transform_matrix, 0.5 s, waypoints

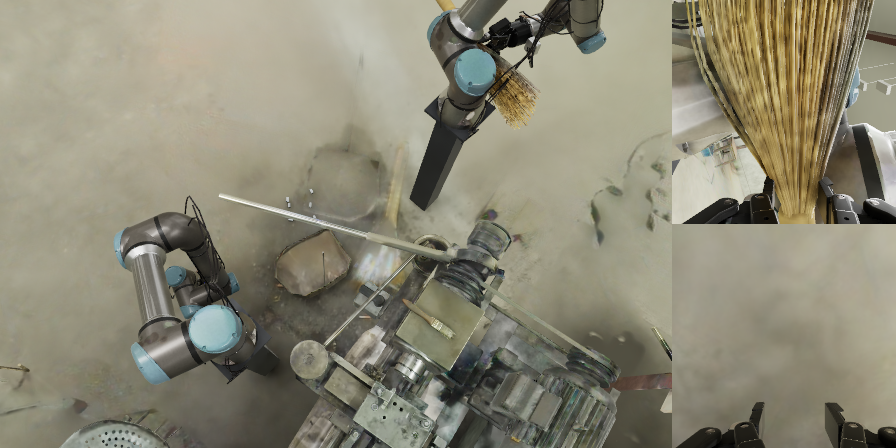R -344 -442 147, 12 20 -97, -65 76 7, 52. L -70 624 940, -36 -92 14, -15 21 97, 38. Camera 335 -424 2389, -21 22 -95, 72 69 0
right matrix: -0.754 -0.646 0.123 -0.344 -0.620 0.760 0.196 -0.442 -0.219 0.072 -0.973 0.147; gripper: 0.052
left matrix: 0.920 -0.151 -0.362 -0.070 -0.329 0.206 -0.921 0.624 0.214 0.967 0.140 0.940; gripper: 0.038

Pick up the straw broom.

right matrix: -0.754 -0.646 0.122 -0.344 -0.619 0.760 0.196 -0.442 -0.219 0.072 -0.973 0.147; gripper: 0.053
left matrix: 0.924 -0.133 -0.358 -0.082 -0.326 0.210 -0.922 0.623 0.198 0.969 0.151 0.943; gripper: 0.000
